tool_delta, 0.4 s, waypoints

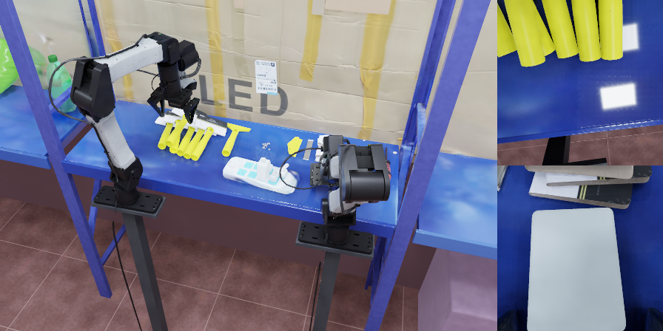R 244 966 1079, 5 72 69, 100 0 -7, 69. L -225 800 1176, 2 100 8, 92 1 -39, 98. Camera 979, 0 65 76, 100 0 0

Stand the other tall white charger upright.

R514496511502506498495 L500500500500500500501
